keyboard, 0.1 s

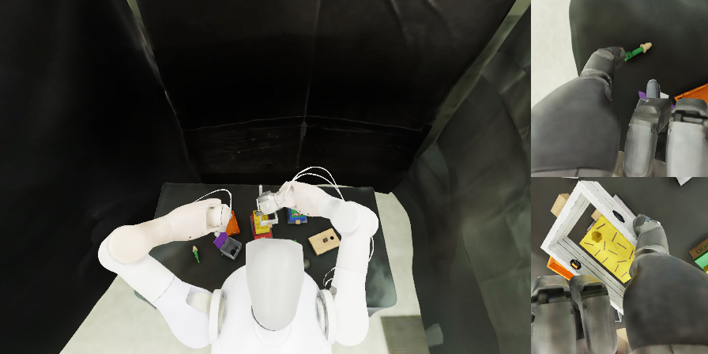R 2 1184 617, -7 87 49, 99 0 15, 80, tips -59 -52 201, -57 -150 200, -22 -78 97, -3 -80 91, 16 -85 80. L -268 1107 468, -77 63 7, 58 65 49, 44, tips -48 71 197, -46 125 198, -25 78 97, -3 80 93, 15 86 83. Camera 1352, -1 83 56, 100 1 0

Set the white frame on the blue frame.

R> a1 f1 s1 x43 L> z2
